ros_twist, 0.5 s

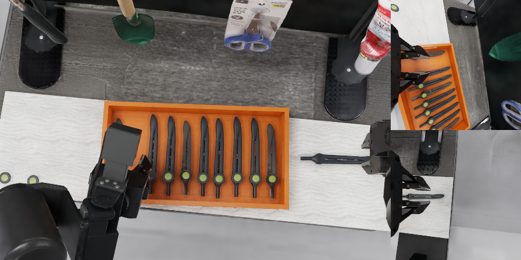R 468 -309 65, 5 -1 -100, -100 -6 -5, 26. L 417 99 81, 57 -5 -82, -17 -98 -6, 30. Camera 298 -21 950, 21 2 -98, 9 -100 0

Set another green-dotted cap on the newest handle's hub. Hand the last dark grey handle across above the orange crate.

right_twist: {linear: {x: 0.000, y: 0.000, z: 0.000}, angular: {x: 0.00, y: 0.00, z: 0.00}}
right_gripper: {position: 0.025}
left_twist: {linear: {x: -0.034, y: 0.137, z: 0.002}, angular: {x: 0.20, y: 0.42, z: -0.52}}
left_gripper: {position: 0.031}
